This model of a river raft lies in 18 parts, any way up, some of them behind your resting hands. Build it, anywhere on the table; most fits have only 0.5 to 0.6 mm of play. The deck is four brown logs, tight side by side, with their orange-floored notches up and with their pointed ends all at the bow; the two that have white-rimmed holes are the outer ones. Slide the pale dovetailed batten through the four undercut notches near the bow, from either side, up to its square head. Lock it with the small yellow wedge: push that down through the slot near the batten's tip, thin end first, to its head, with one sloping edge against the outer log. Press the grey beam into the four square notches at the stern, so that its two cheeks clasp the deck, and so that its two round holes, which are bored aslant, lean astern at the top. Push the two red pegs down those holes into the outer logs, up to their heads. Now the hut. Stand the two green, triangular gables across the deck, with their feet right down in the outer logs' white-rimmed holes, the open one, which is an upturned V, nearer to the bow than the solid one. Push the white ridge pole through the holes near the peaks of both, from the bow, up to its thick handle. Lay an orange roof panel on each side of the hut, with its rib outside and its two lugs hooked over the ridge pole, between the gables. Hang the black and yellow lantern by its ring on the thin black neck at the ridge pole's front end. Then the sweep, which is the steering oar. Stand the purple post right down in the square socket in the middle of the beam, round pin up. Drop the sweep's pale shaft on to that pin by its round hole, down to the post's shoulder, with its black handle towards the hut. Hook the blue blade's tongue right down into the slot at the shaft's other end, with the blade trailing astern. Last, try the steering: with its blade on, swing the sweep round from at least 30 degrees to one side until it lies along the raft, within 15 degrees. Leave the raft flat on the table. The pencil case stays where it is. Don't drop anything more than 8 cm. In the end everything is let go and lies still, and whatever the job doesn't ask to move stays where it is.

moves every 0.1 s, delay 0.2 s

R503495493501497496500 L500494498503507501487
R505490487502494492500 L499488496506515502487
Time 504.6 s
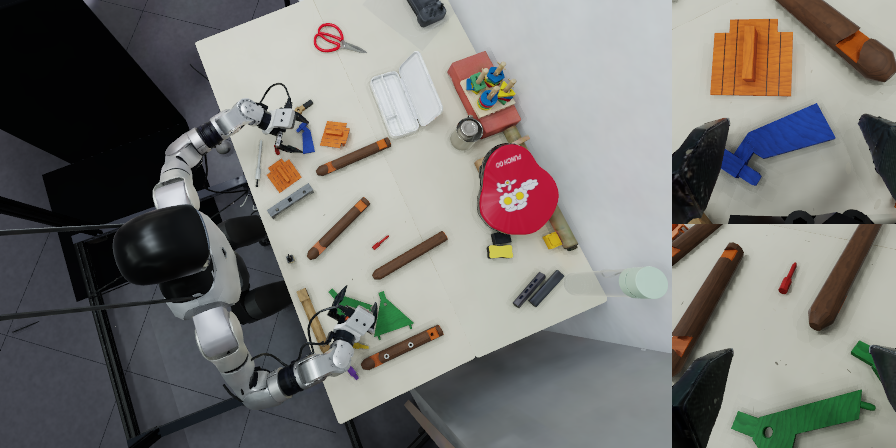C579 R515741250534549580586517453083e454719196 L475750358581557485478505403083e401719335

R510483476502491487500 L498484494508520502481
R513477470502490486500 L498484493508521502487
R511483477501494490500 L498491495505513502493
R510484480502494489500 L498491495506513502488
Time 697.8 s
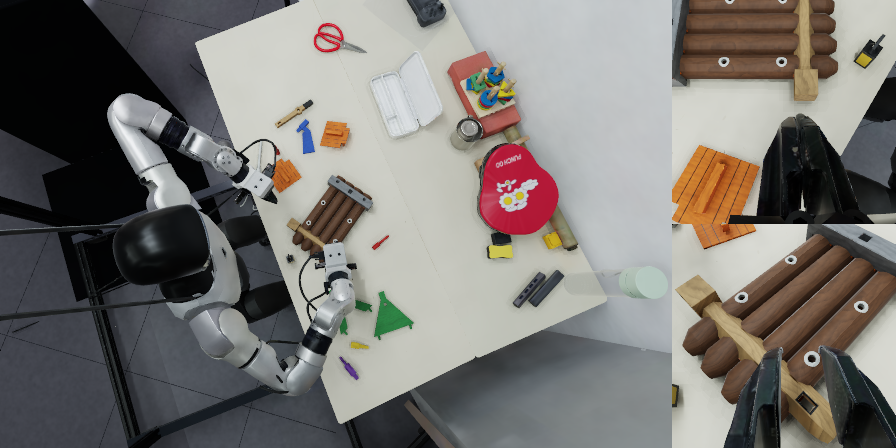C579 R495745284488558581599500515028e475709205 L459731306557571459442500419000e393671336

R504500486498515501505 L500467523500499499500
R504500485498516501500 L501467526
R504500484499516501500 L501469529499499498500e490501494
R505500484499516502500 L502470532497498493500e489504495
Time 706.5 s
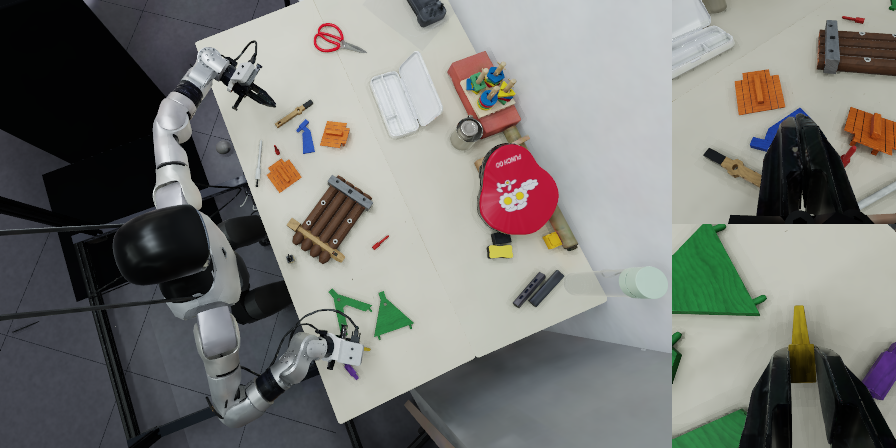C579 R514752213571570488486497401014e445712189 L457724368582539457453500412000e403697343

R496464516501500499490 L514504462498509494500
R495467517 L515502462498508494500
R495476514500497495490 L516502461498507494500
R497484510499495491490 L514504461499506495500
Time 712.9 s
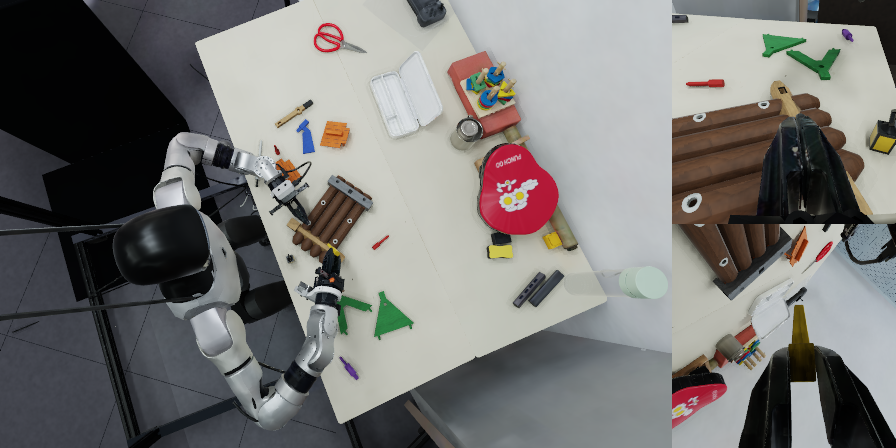C579 R495721277514541590431438539014e466701192 L478741294560517422421501439000e406716337

R502512499482501485490
R502512498481501485490
R503513498481500485490
R503513498481500486490
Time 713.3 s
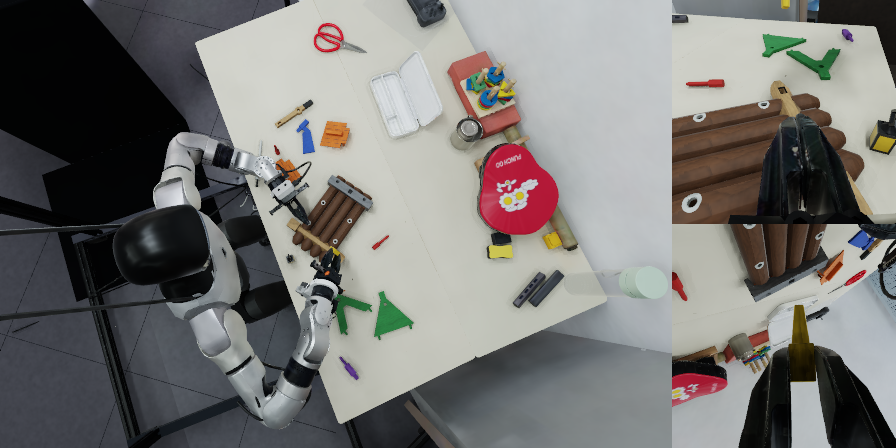C579 R495725277523556580422461550014e469699194 L478741294560517422421501439000e406716337

R502515498481501486490
R502516498481501486490
R501523499484501488490
R502527499488501490490
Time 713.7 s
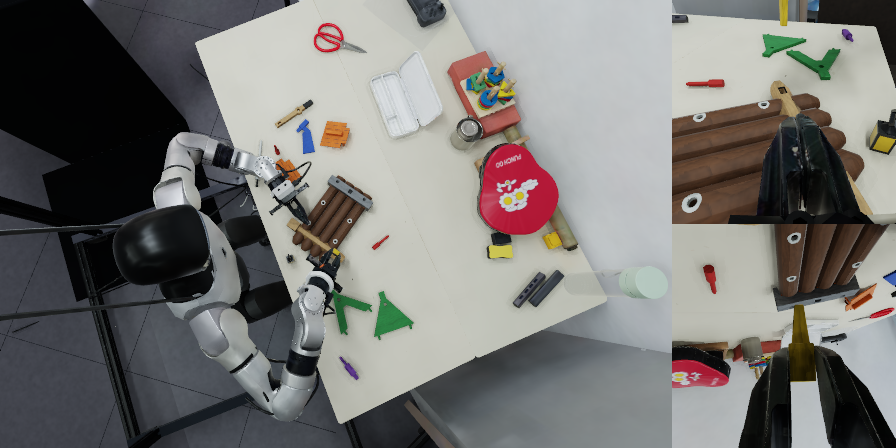C579 R496730276534567566418487555014e474699198 L478741294560517422421501439000e406716337

R503524499492501493490
R504519500495500495490
R503516500498500498490
R504515500
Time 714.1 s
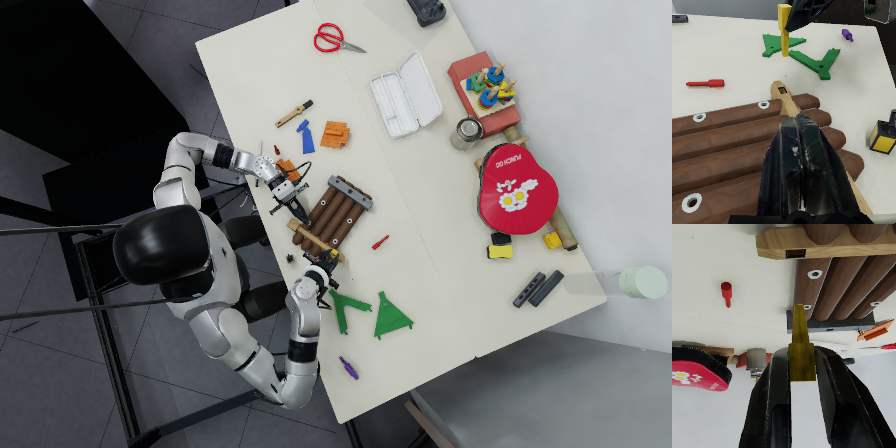C579 R495738276539570559417500556014e475703202 L478741294560517422421501439000e406716337

R503512501
R504509503
R503508502
R503508502
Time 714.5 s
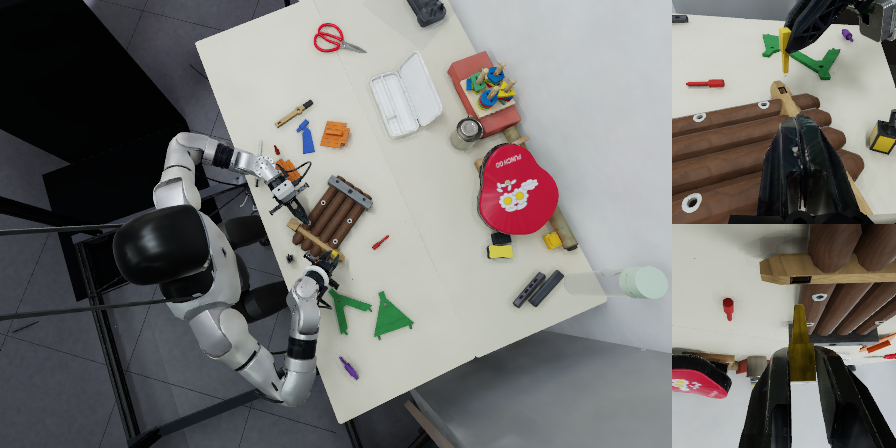C579 R496743276539571558417500556014e474706202 L478741294560517422421501439000e406716337

R503508502
R502506502
R502503501
R502501501
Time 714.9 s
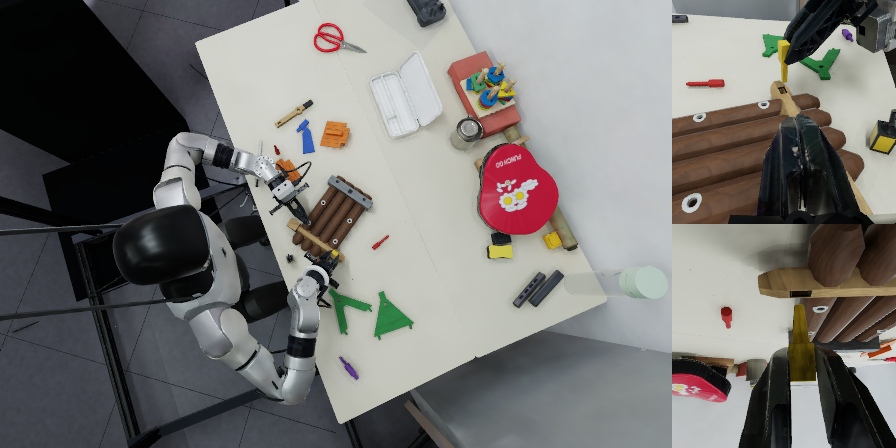C579 R496745277540571558417500556014e474708202 L478741294560517422421501439000e406716337

R502500502
R502500502
R502499501
R502499501
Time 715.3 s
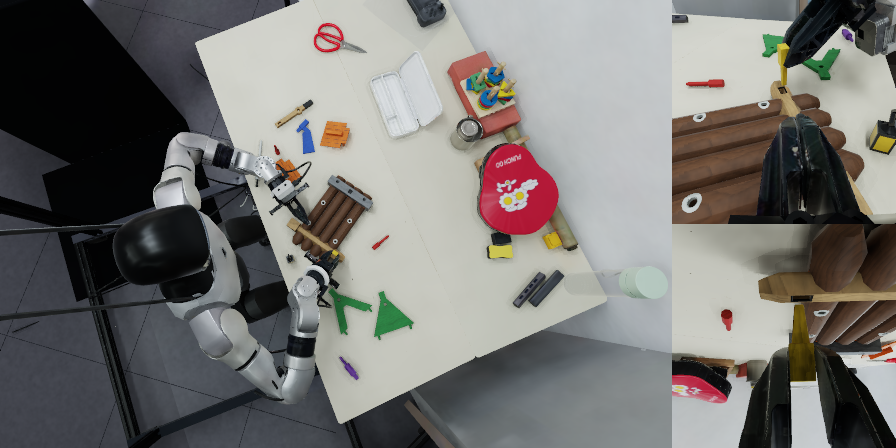C579 R496746277540571558417500556014e474708202 L478741294560517422421501439000e406716337

hold
hold
hold
hold
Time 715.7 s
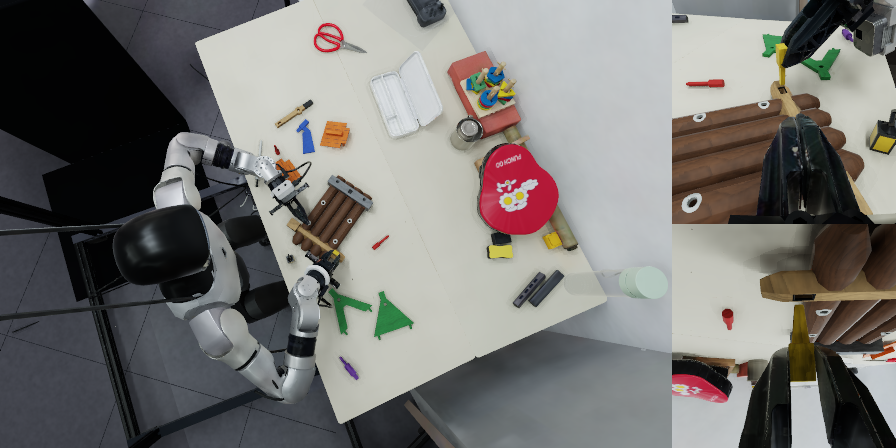C579 R496746277540571558417501556014e474708203 L478741294560517422421501439000e406716337

R498501500500499501490
R496502501500499503490
R497504500
R498505500
R497506500
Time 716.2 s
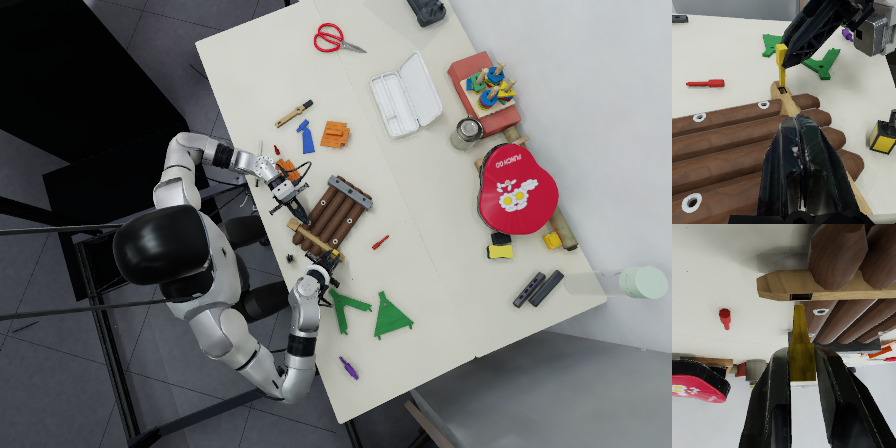C579 R496746277539571559417500556014e474708203 L478741294560517422421501439000e406716337

R498507499
R499507498
R500506499
R499505499
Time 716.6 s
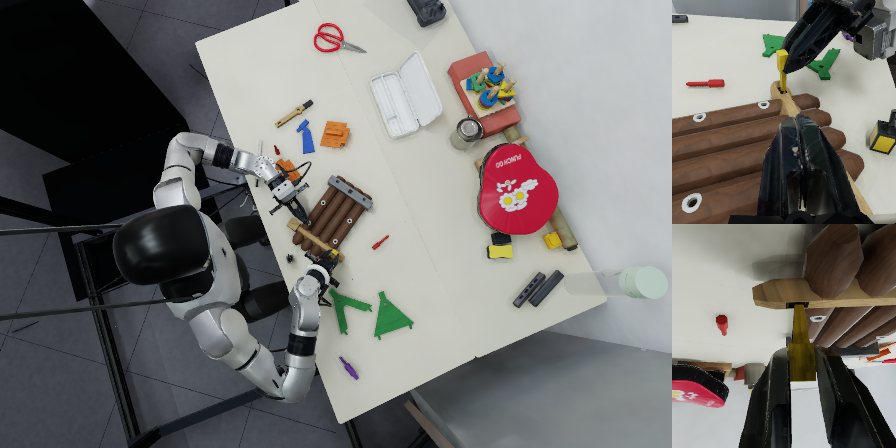C579 R496748277538571559417499555014e474709203 L478741294560517422421501439000e406716337

R499504499
R499502499
R499502499
R498502499
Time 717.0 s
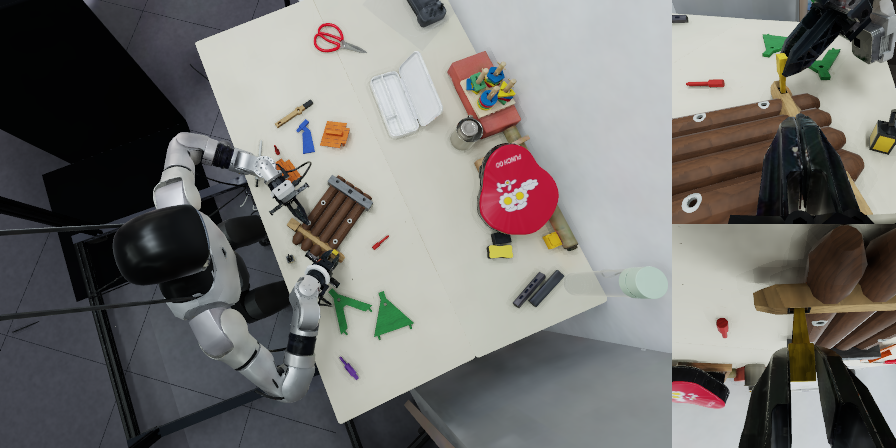C579 R496748277538571559417499555014e473709203 L478741294560517422421501439000e406716337

R498502499
R499502499
R499501499
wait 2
R499505499
R500508500
R500507500
R501507500
R502507501500500499490
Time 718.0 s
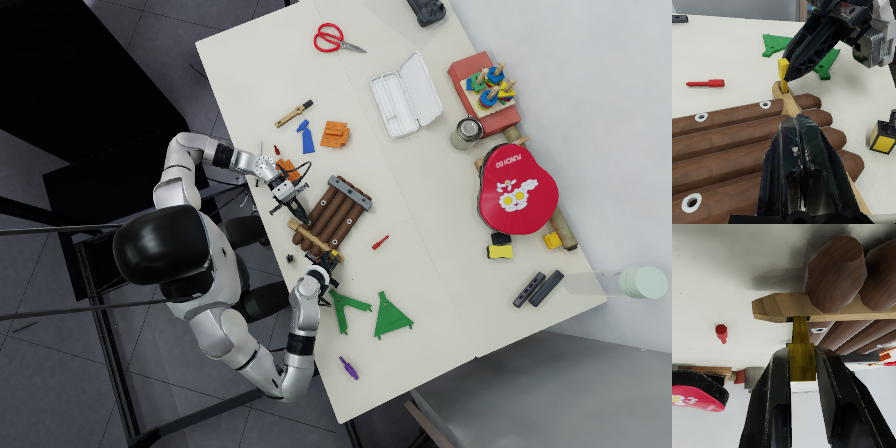C579 R495751277538572559417498555014e473710203 L478741294560517422421501439000e406716337

R502507501
R502507501
R502506501
R502506501501500499490e502496499
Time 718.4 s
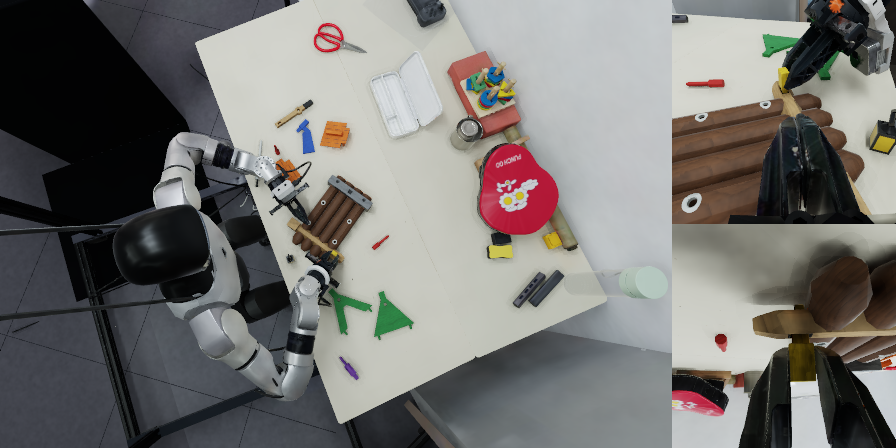C579 R495753277538572558417499555014e472711203 L478741294560517422421501439000e406716337

R502503502e503495499
R500503500
R500502500
hold
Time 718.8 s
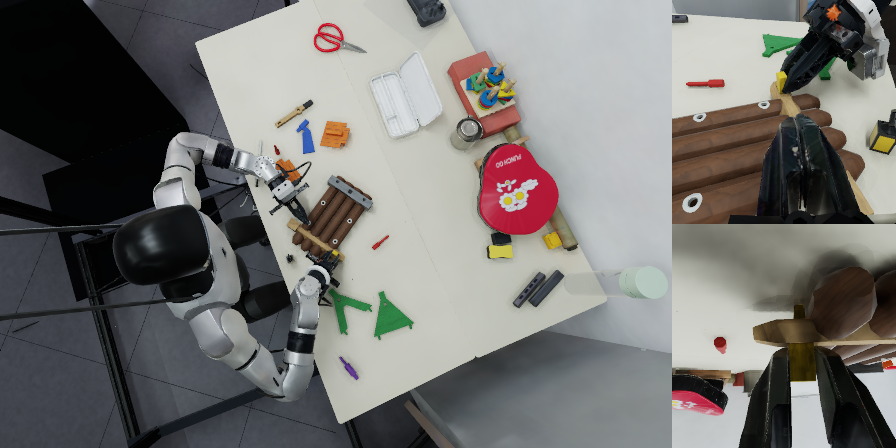C579 R496754278539571559417499555014e473711203 L478741294560517422421501439000e406716337

R500502499
hold
R500502499
hold
R500502499
R500502499
R500502499
R500502499
R500502499
R500501500
R500499500
R500499500500500500514
R500500500501500500507
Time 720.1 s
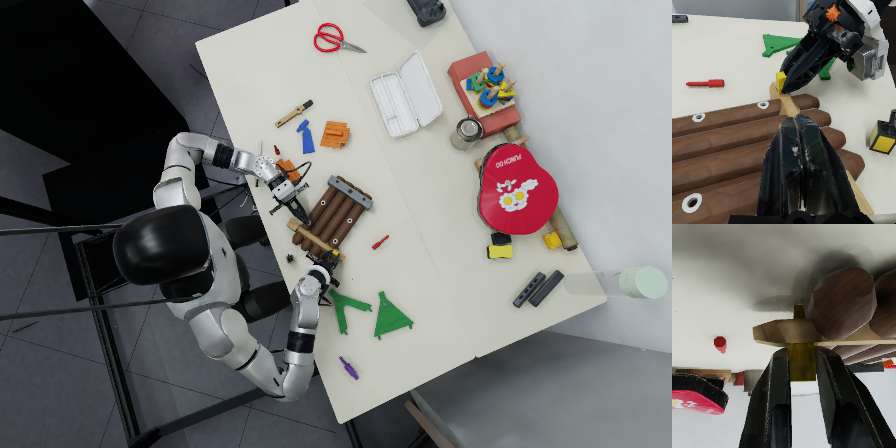C579 R496754278539571559416499555014e473710203 L478741294560517422421501439000e406716337

hold
hold
hold
hold
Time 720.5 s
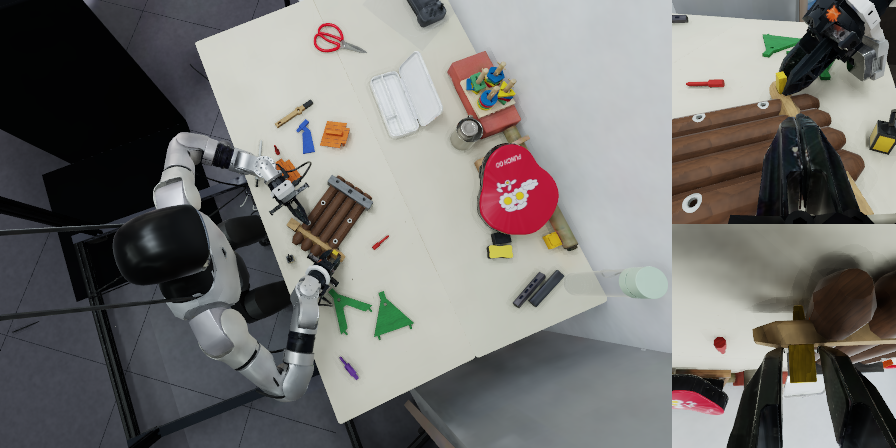C579 R496754278538570560416499555021e473710203 L478741294560517422421501439000e406716337

hold
R498496497
R496492494
R493486491
R490481490
R489479489e497478487
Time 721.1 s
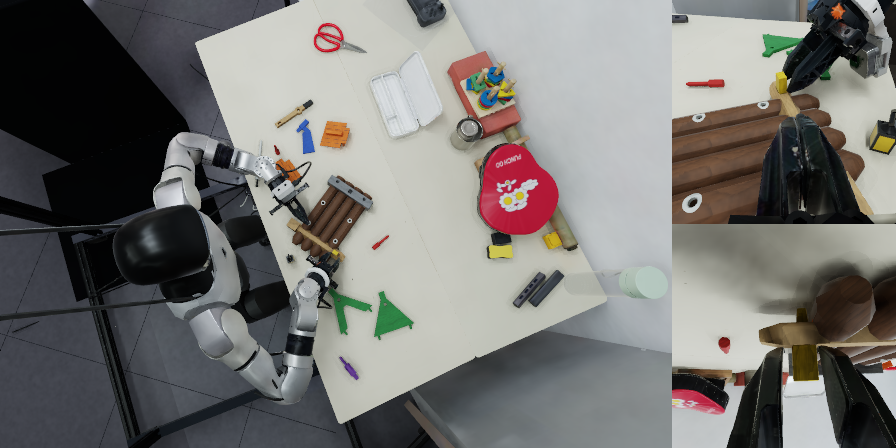C579 R495753275539571559416500555021e472708200 L478741294560517422421501439000e406716337

R488479490e497477487
R492485496
R494492501
R498496503
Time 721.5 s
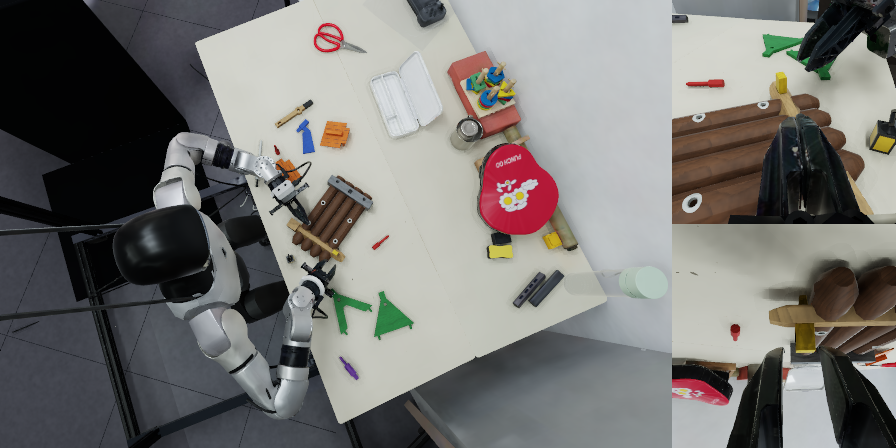C579 R492747270539571559416501555021e471702196 L478741294560517422421501439000e406716337

R499497502
R500497502
R500498502
R500498501
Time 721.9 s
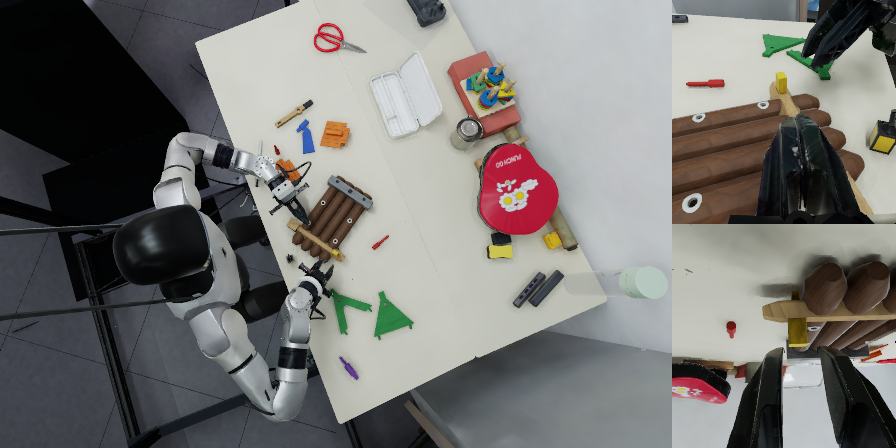C579 R491747271538571560416500554021e470701196 L478741294560517422421501439000e406716337

R500498501
hold
hold
hold
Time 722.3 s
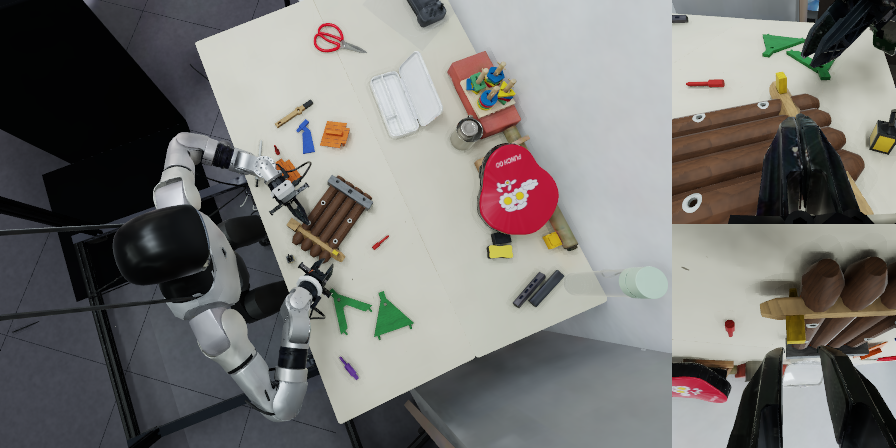C579 R491746271538570560416499555021e471701196 L478741294560517422421501439000e406716337

R511499503497504502511 L499498511502496502500
R522498506494508505511 L498496521503492503500
R532500508491510507511 L497493532503490504500
R535503506490510508505 L498489536501490503500
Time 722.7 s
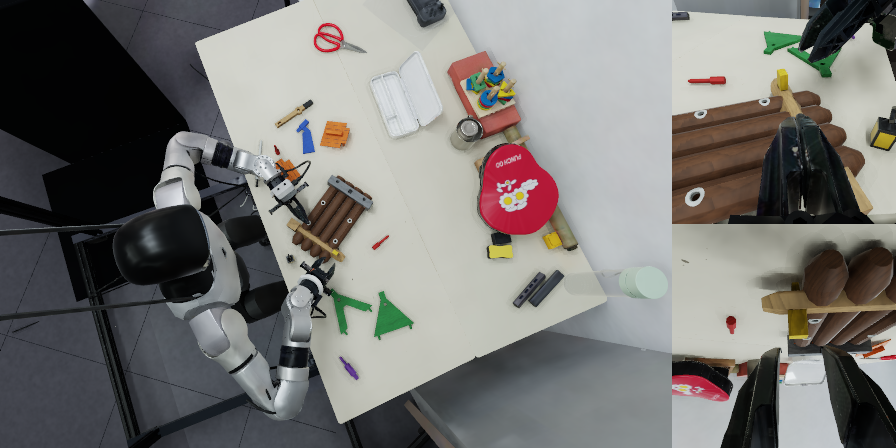C579 R495744273540571558418499558030e473701199 L477741297562521425423501437000e404714338

R534504505491509508500 L499489536501491502500
R535506505492509508500 L499488537501492501500
R537508506492509507500 L499489541502492501500
R540508507492509507500 L498489543502491501500
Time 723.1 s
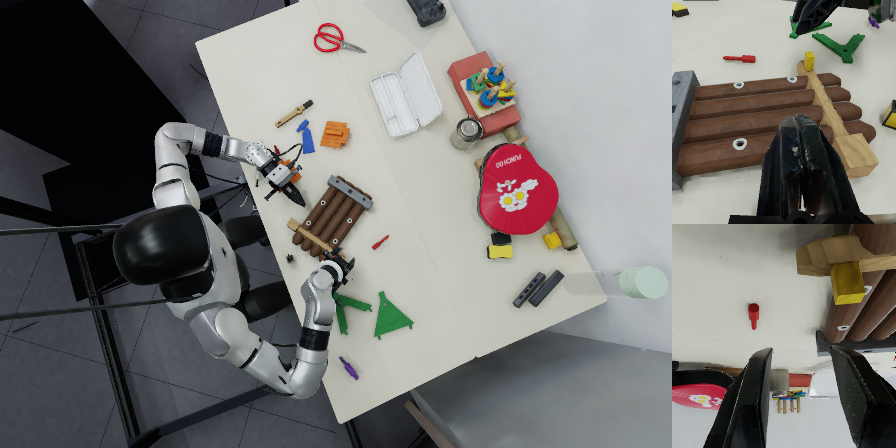C579 R507744277540579547424499566035e481701209 L476739308568526432429499429000e400707340

R534512505493509506500 L498488544502491501500
R528517504493509506500 L498488545502491501500
R523518503494507504500 L498488545502491501500
R517510501495505501500 L497488545502491502500
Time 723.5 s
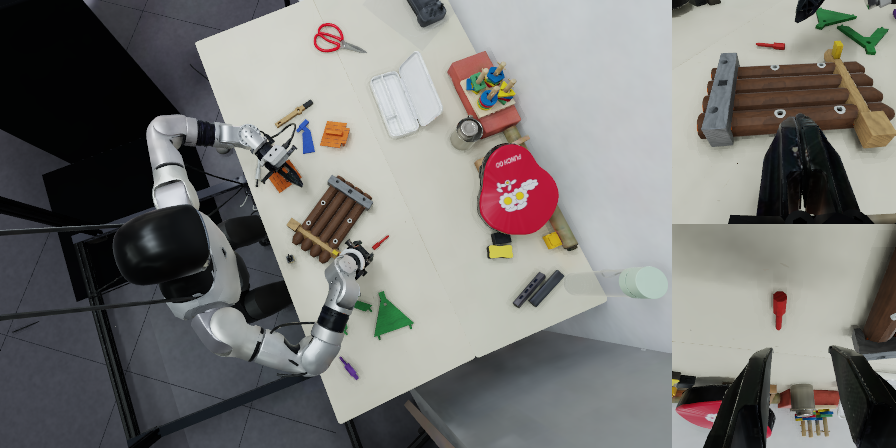C579 R518748281537585537431498573035e486700219 L474736322573530439436499423000e398701341

R511504497497503499500 L497489542503491502500
R505499498 L498489538503492501500
R504497500 L499491533502493501500
R504497500 L500493523501495500500
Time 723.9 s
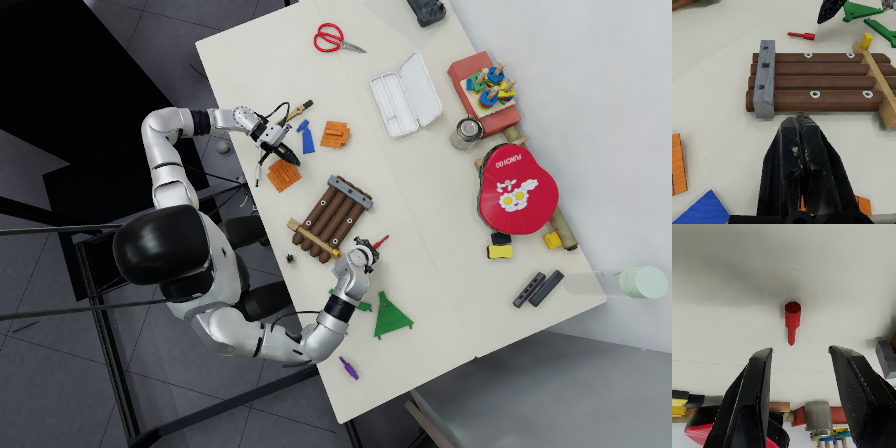C579 R521751281536587533434499576035e487701224 L473734335577534446443499418000e398698342

R504497500 L500494520502494500500
R503498500 L500494518502494501500
L500494518502494501500
L501494517502494500500
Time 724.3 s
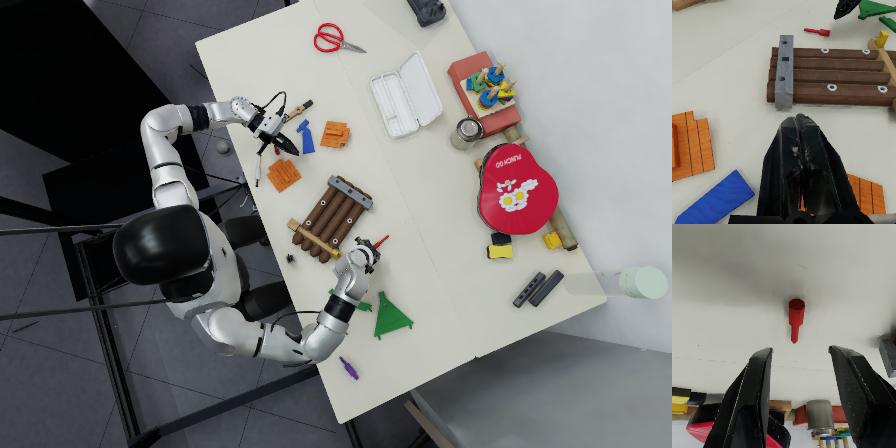C579 R522751281538587532435500576035e487700224 L472733340578535449446499416000e398696342

L500495517502495500500
L500495516502495500500
L500495516502495501500
L500494515502495501500
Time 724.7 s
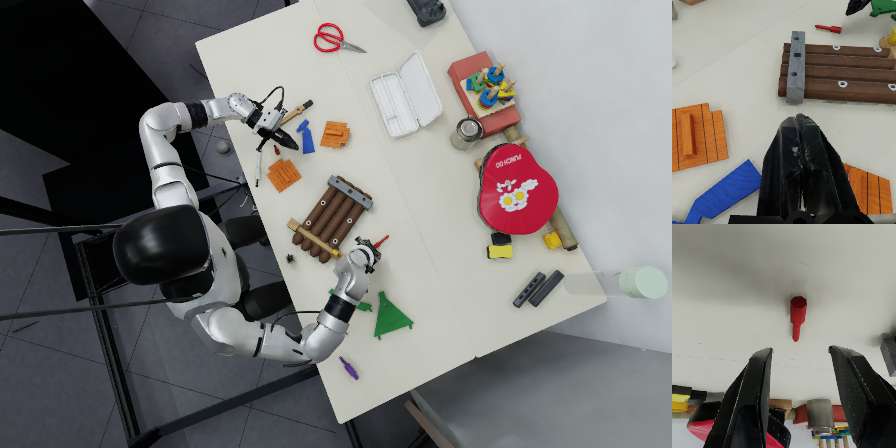C579 R522750281538587532435500576035e487700224 L472732343580537453450500414000e398695342

L500495513502496500500
L500496510501497500500e498501499
L501496508
L501497506
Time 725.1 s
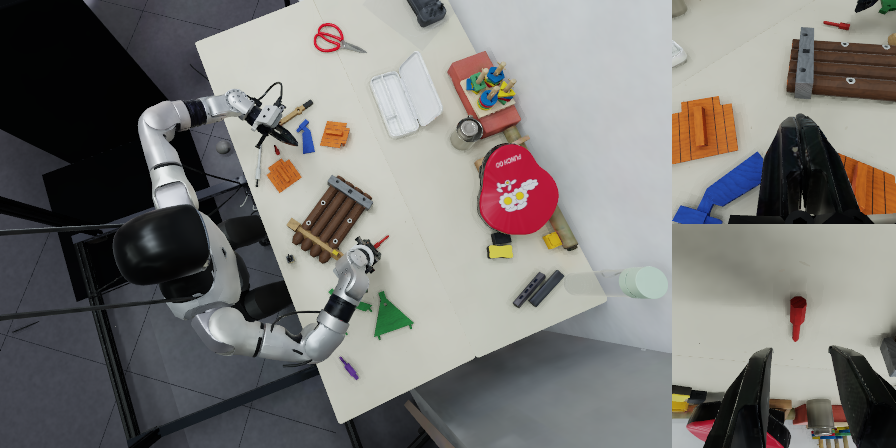C579 R522750281538587532435500576035e487700224 L472732346581538455452500412000e398694342

L500498506
L500498505
L500498505
L500499503
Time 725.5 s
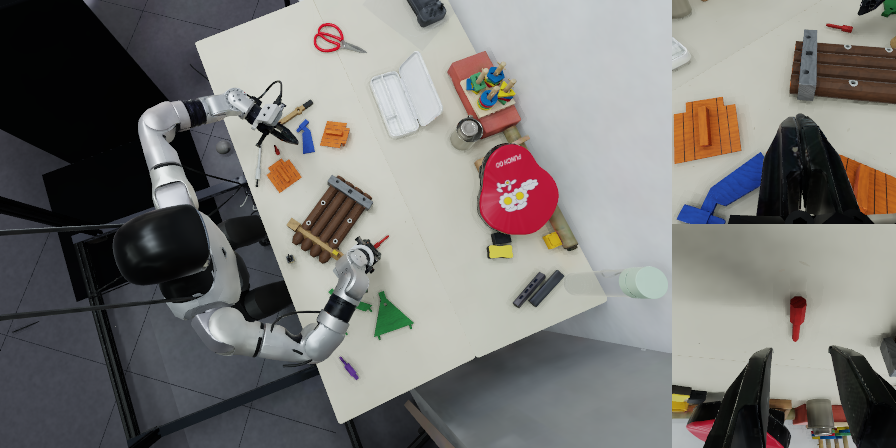C579 R522750281538587532435500576035e487700224 L472731346581538456453500412000e397695342

L500499502
hold
hold
hold
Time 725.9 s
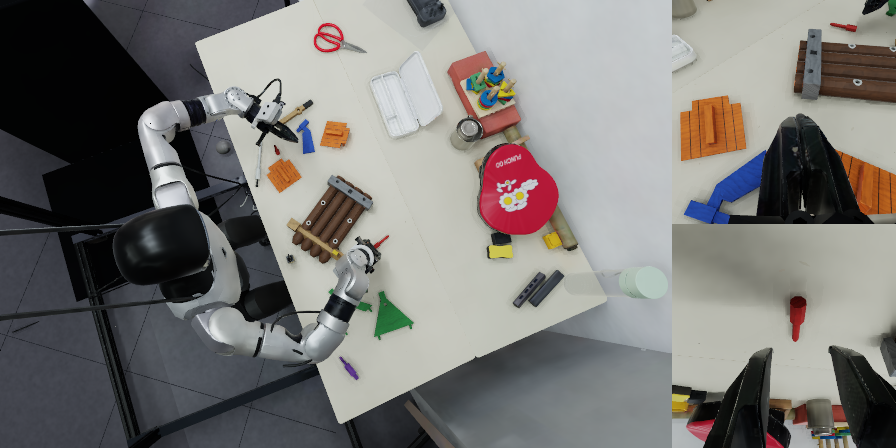C579 R522750281538587532435500576035e487701225 L472731347582538457453500411000e397695342

hold
R502511503500500501489
R504522506500500501489
R507526505500500500493
R508525501
R506520499
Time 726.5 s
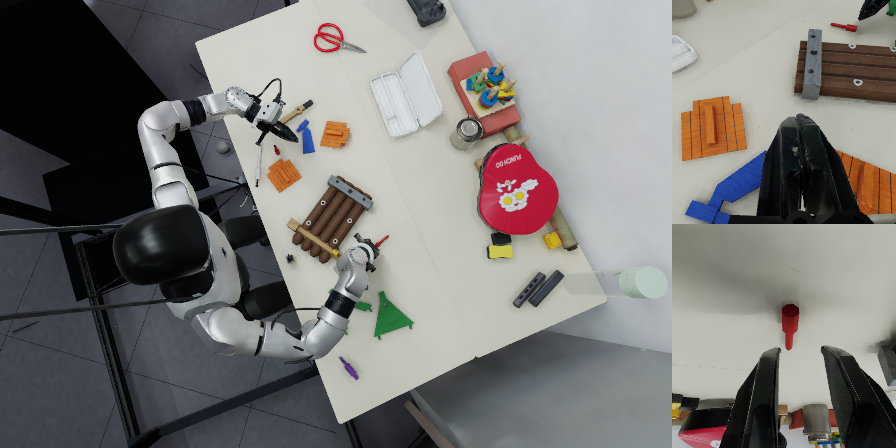C579 R522755284536587533434499575025e487702227 L472731347582538457453500411000e397695342

R504516500
R503509499499501500475
R501505498499501500475
R500503497499501500488
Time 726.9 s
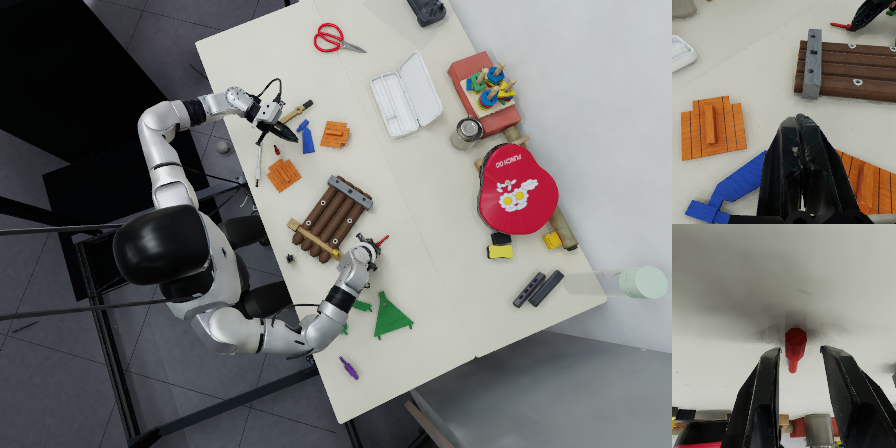C579 R524760284537587533434500575012e487704229 L472731347582538457453500412000e397695342

R500502498500500500490
R500503498500500500490
R500503498500500500490
R499498498
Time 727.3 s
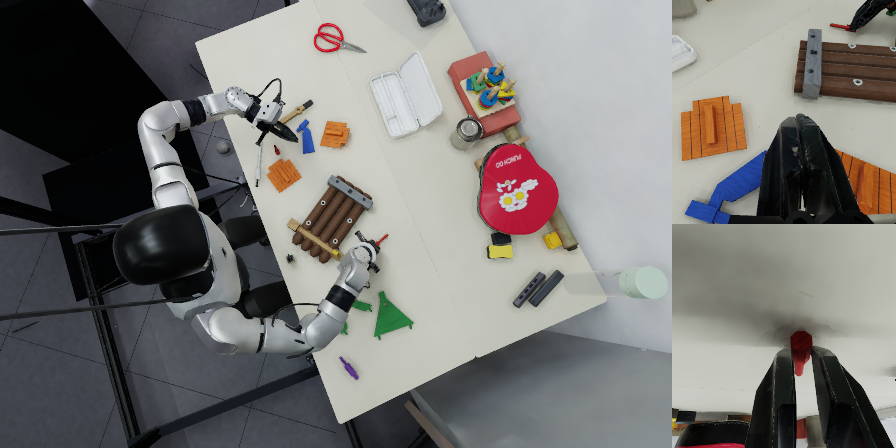C579 R524761284537587533434500575011e487704230 L472731347582538457453500412000e397695342

R499494498
R498484499
R498474502
R498477504
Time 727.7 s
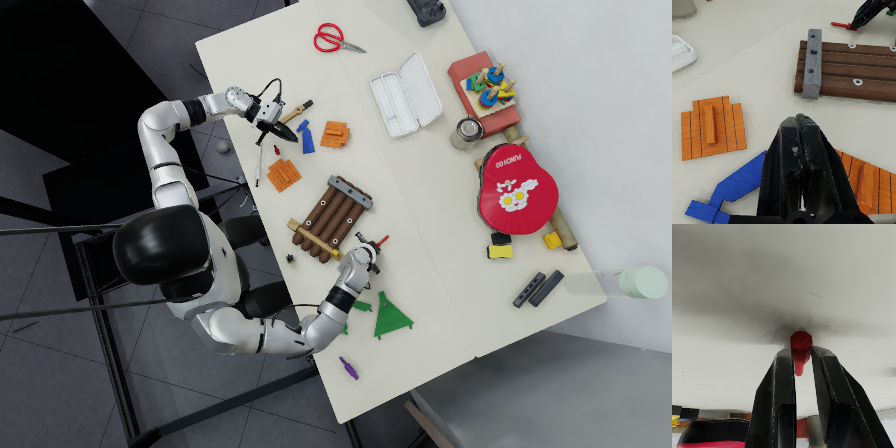C579 R525759283538587531434502575011e487703229 L472731347582538457453500412000e397695342

R498487504
R498495503
R499496503
R500496503
